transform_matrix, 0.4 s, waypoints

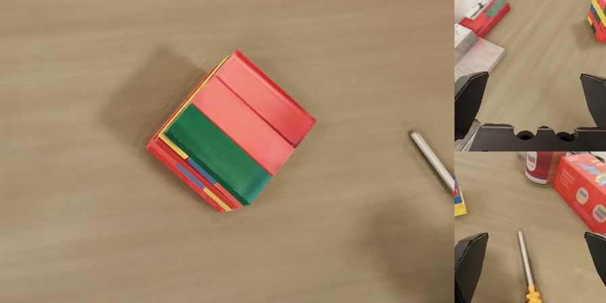R 245 -252 153, 74 55 -39, 62 -78 7, 79. L 181 289 185, 75 -40 -53, -58 -79 -21, 82. Camera 101 194 703, 22 -25 -94, 20 -93 29
right matrix: 0.268 0.618 0.740 0.245 0.290 -0.784 0.549 -0.252 0.919 0.067 -0.389 0.153; gripper: 0.079
left matrix: 0.336 -0.576 0.745 0.181 -0.462 -0.790 -0.403 0.289 0.821 -0.209 -0.531 0.185; gripper: 0.082

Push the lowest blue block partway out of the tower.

right matrix: 0.156 0.808 0.568 0.254 0.463 -0.568 0.680 -0.230 0.872 0.157 -0.463 0.152; gripper: 0.075
left matrix: 0.146 -0.617 0.773 0.199 -0.650 -0.649 -0.395 0.234 0.746 -0.445 -0.495 0.141
